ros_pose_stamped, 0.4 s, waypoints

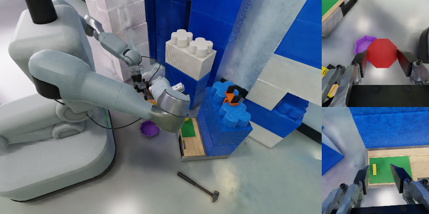R 524 -131 198, 53 -16 -83, -27 -96 1, 40. L 274 15 220, -5 -67 -74, -95 -19 23, 51. Camera 160 -642 1022, 21 58 -79, 94 -35 0
right_pose: {position: {x: 0.5241, y: -0.1306, z: 0.1985}, orientation: {x: 0.948, y: -0.130, z: 0.288, w: 0.043}}
right_gripper: {position: 0.0403}
left_pose: {position: {x: 0.2739, y: 0.0153, z: 0.2198}, orientation: {x: 0.745, y: -0.561, z: 0.195, w: 0.305}}
left_gripper: {position: 0.0508}

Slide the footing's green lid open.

right_pose: {position: {x: 0.5102, y: -0.1118, z: 0.1360}, orientation: {x: 0.951, y: -0.133, z: 0.275, w: 0.039}}
right_gripper: {position: 0.0399}
left_pose: {position: {x: 0.2553, y: 0.0503, z: 0.2304}, orientation: {x: 0.797, y: -0.480, z: 0.258, w: 0.261}}
left_gripper: {position: 0.0088}
